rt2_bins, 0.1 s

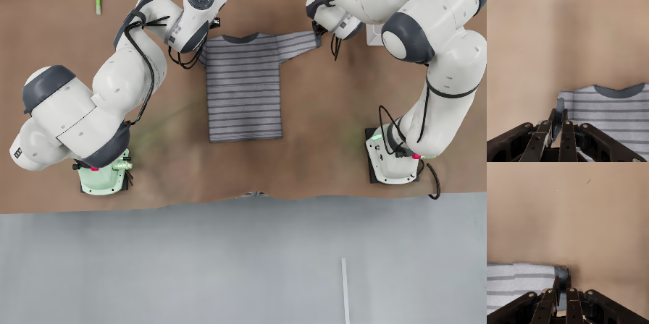R 448 -300 28, 16 21 -96, 12 -97 -19, 12. L 395 145 181, 33 12 -94, 1 -99 -12, 11. Camera -287 13 1303, 18 0 -98, -4 -100 -1

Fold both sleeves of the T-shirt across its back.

0 128 128 128 128 128 128 255 128 118 126 132 128 128 255
